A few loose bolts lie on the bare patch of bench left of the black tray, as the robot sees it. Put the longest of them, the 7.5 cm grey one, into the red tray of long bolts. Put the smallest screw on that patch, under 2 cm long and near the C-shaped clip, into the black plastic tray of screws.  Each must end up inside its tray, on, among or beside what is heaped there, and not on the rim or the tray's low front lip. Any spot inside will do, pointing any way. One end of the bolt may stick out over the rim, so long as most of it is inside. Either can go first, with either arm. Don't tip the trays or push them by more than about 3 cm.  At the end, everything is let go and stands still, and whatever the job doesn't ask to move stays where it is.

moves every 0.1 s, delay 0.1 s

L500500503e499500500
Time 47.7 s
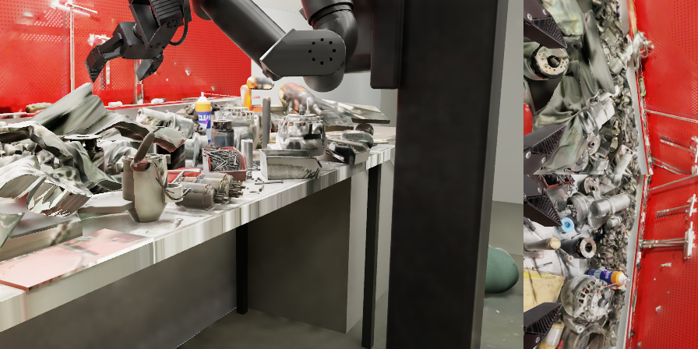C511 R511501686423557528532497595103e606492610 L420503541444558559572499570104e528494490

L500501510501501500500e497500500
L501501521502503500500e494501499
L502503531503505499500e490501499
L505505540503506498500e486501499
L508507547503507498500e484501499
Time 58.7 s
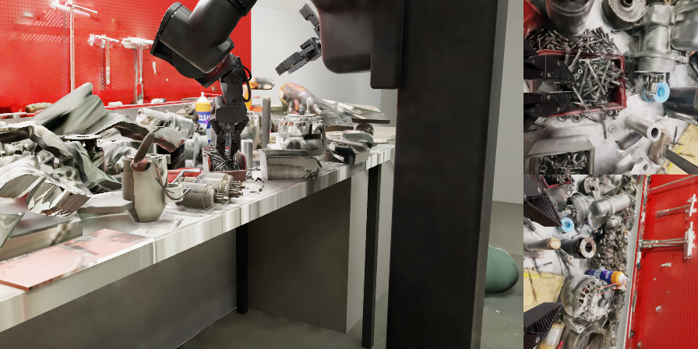C511 R511501686423557528532497595103e606492610 L477552610490588546597500523014e472484503

L510474471492497498500
L515477460486493496500
L520492458485492494500
L523510455485492494500e497496489
L521527456483492494500e494494489
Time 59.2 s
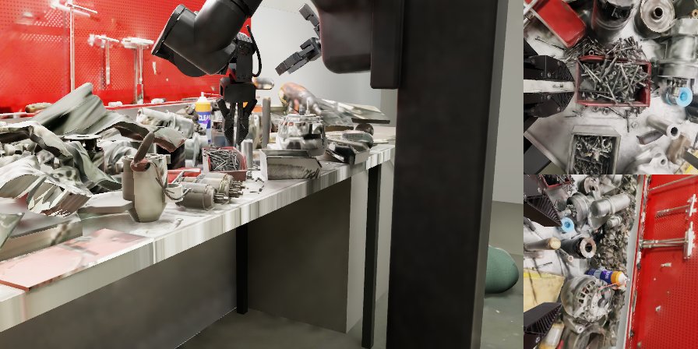C511 R511501686423557528532497595103e606492610 L484543593492596528595498532014e474485501

L517535459483494495500
L510537474486494496500
L509536482488495496500
L507529491491497497500e492497512
L505523496494498498500e488494511
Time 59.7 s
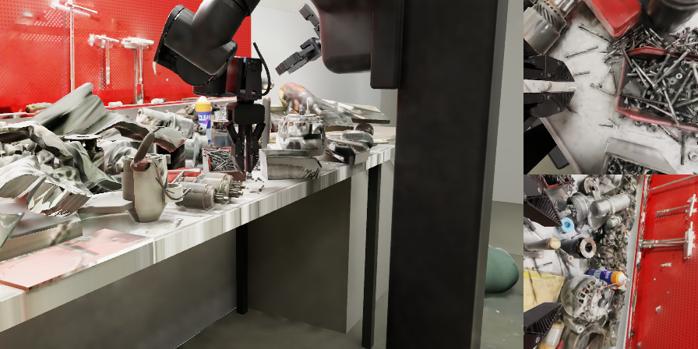C511 R511501686423557528532497595103e606492610 L491560578499600504590499543014e474485500

L497510499
L496503500
hold
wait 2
L500505501
L500511501
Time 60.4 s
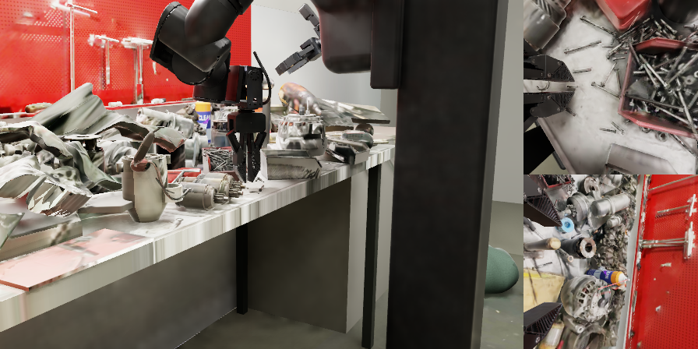C511 R511501686423557528532497595103e606492610 L491564577500600500590500544014e472484503

L500511500
L502510499
L502507499e494496501
L502506499e493495501
L498502499500500501485
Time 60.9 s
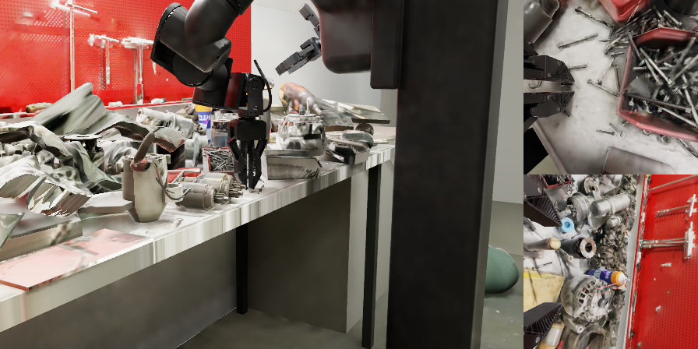C511 R511501686423557528532497595103e606492610 L492569578500600501590500544014e472484504

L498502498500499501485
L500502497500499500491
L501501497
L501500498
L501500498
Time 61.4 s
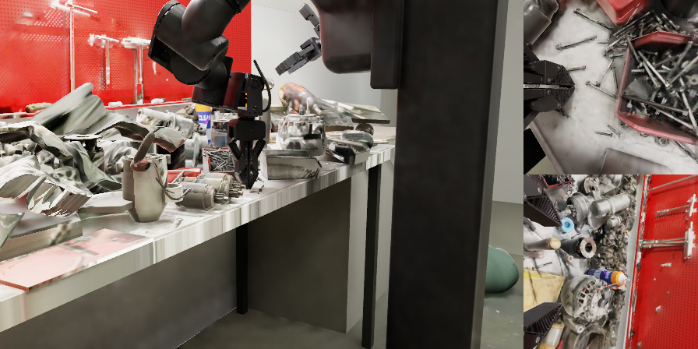C511 R511501686423557528532497595103e606492610 L491569578499600501589500545004e470483503

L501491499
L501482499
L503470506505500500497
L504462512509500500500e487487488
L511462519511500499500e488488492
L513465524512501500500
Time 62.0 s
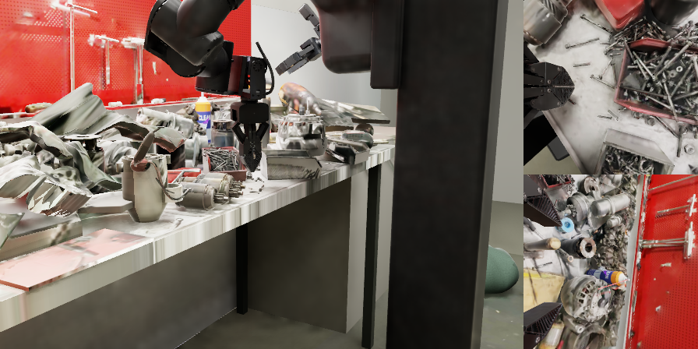C511 R511501686423557528532497595103e606492610 L494556581501600509589496545000e468481501

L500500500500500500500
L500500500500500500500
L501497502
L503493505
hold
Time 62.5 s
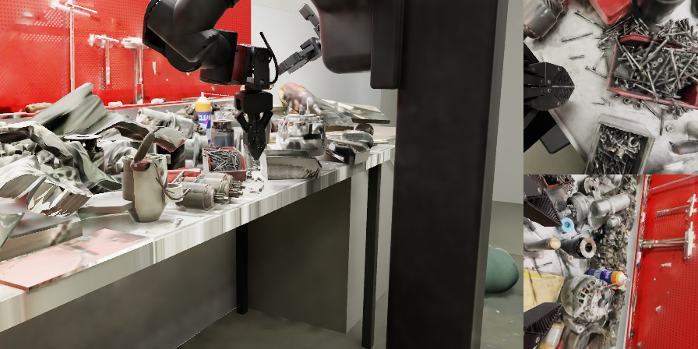C511 R511501686423557528532497595103e606492610 L496551585501599515589493544000e467479500

hold
L497508491497498500515
L494516481493496501515
L493525477491495501513
L496528478491496500505e497498501
L498525485493497500500e496497505
